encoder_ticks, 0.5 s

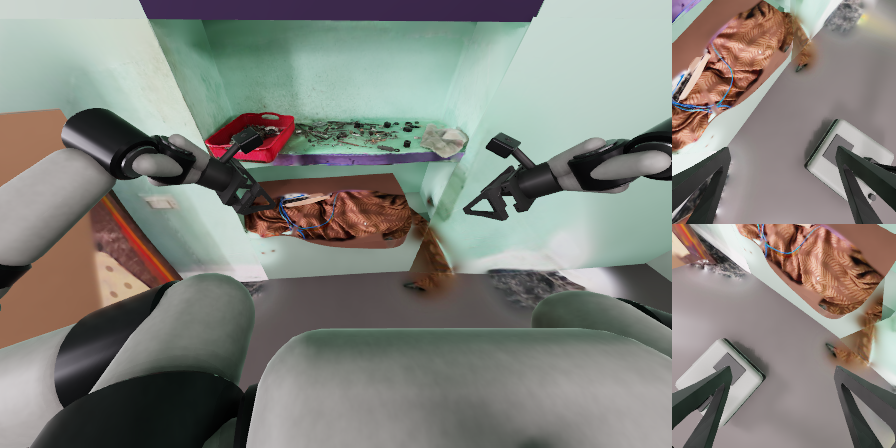R joints 30 85 74 -141 80 70 -35, 431 -261 129, 45 40 -80, 67 -74 0, 89. L joints 20 82 58 -142 68 60 -45, 450 230 129, 40 -53 -75, -79 -61 0, 89. Torso joints 675. Base. Camera 66 64 432, 69 -1 -72, 0 -100 1
2386,3013,2888,448,2962,2842,1647,89,2279,2977,2706,428,2823,2733,1533,89,675,0,0,2048

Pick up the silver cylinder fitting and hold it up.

2386,3013,2888,448,2962,2842,1647,89,2279,2977,2705,428,2822,2733,1533,89,675,24,2,2048
